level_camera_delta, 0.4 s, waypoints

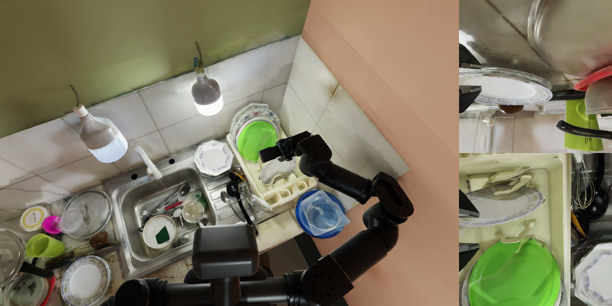R 200 956 502, -13 95 28, -35 -30 88, 29. L -615 1157 -93, -5 33 94, -1 -95 33, 19. Camera 1194, -1 88 47, 100 2 0

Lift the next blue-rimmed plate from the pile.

R500500500500500500501 L500501507501501500481
